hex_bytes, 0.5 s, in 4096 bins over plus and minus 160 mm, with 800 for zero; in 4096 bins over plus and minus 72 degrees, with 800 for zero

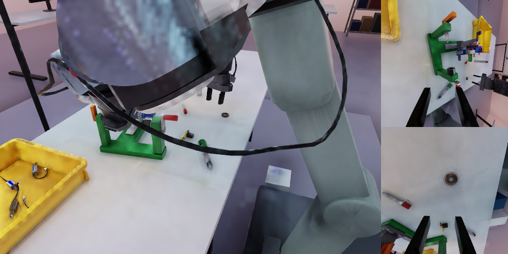R 93 454 895, -11 98 -15, 76 -1 -65, 43. L -164 331 569, -1 79 61, 31 -58 76, 43. Camera 538, 0 54 84, 100 1 0

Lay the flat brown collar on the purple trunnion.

A468E687980591D67009980080080080080080009F
